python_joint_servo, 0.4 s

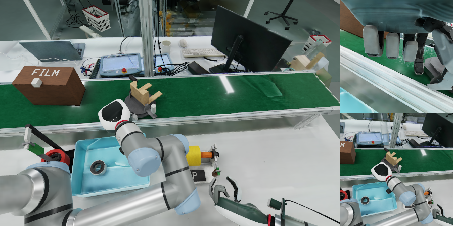R joints -4 -105 139 -197 -59 -228, 299 -219 145, 93 7 -37, -8 100 0, 42, tips 30 83 194, 33 141 197, 32 113 125, 3 132 142, -23 143 118. L joints -13 -152 -86 128 32 9, 550 183 189, 49 -29 -82, 39 91 -9, 25, tips -19 99 191, -21 136 197, -19 114 125, -3 124 104, 16 127 84. Camera 154 25 818, 56 -4 -83, 1 -100 6
right.servo_j([-0.073, -1.830, 2.422, -3.435, -1.030, -3.984])
right.gripper.move(0.042)
right.move_thumb(0.030, 0.083, 0.194)
right.move_index(0.033, 0.141, 0.197)
right.move_middle(0.032, 0.113, 0.125)
right.move_ring(0.003, 0.132, 0.142)
right.move_little(-0.023, 0.143, 0.118)
left.servo_j([-0.235, -2.646, -1.499, 2.234, 0.567, 0.155])
left.gripper.move(0.025)
left.move_thumb(-0.019, 0.099, 0.191)
left.move_index(-0.021, 0.136, 0.197)
left.move_middle(-0.019, 0.114, 0.125)
left.move_ring(-0.003, 0.124, 0.104)
left.move_little(0.016, 0.127, 0.084)

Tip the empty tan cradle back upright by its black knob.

right.gripper.move(0.047)
right.move_thumb(0.029, 0.084, 0.194)
left.servo_j([-0.265, -2.639, -1.521, 2.197, 0.581, 0.206])
left.gripper.move(0.027)
